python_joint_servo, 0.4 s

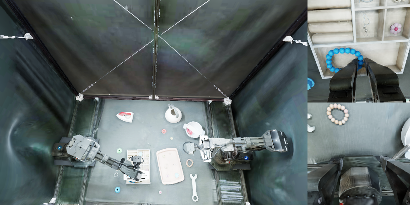R joints -1 -35 51 0 74 -1, -2 -310 133, 1 -1 -100, 100 3 1, 62. L joints -21 20 15 0 55 -115, -159 92 29, -1 -2 -100, 5 -100 2, 8. Camera -221 12 1251, 44 -1 -90, 2 -100 2
right.servo_j([-0.009, -0.612, 0.888, -0.007, 1.287, -0.012])
right.gripper.move(0.062)
left.servo_j([-0.375, 0.341, 0.253, -0.008, 0.953, -2.007])
left.gripper.move(0.008)

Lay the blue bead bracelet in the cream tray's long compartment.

left.servo_j([-0.375, 0.356, 0.262, -0.011, 0.957, -1.995])
left.gripper.move(0.000)
